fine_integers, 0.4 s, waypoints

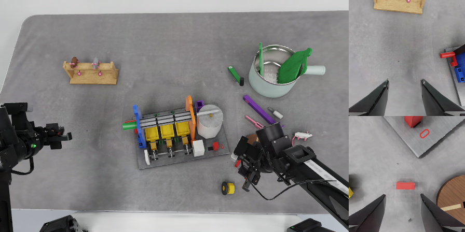R 216 -179 39, 17 30 -94, 87 -50 0, 37. L 251 332 214, 59 -9 -80, 2 -99 12, 33. Camera -1 2 866, 41 4 -91, 2 -100 -3
21574,-17920,3894,-25355,-14640,-4576,3698,25088,33191,21439,28757,814,9452,3308

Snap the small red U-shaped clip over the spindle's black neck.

22128,-17461,2115,-25468,-14644,-4650,3578,25079,33195,21431,28773,822,9444,3398
